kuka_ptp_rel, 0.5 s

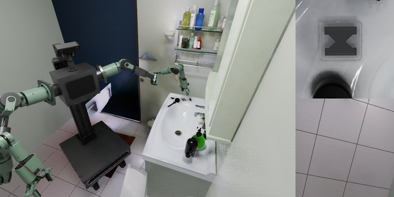R joints 129 -60 -71 -118 46 142 -15, 507 -447 103, 29 3 -96, 63 -76 17, 75. L joints 70 42 -106 -84 -34 110 -62, 501 874 91, 12 29 -95, 92 -39 0, 75. Torso joints 506. Base. Camera 1150 -342 927, -58 59 -56, 71 70 0

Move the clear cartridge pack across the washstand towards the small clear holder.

L: PTP_REL {A1 5.20, A2 6.05, A3 -0.40, A4 0.80, A5 4.26, A6 -7.16, A7 -0.53}
